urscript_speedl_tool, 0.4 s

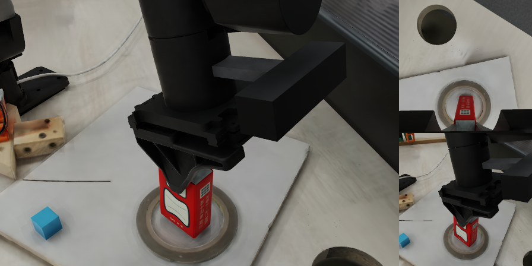R -10 279 275, 21 96 -18, -64 -1 -77, 21. Camera 358, 1 64 77, 100 -1 0

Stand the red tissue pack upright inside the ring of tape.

speedl(in_tool([0.000, 0.000, 0.001, 0.00, 0.00, 0.00]), a=5)
rq_move(231)
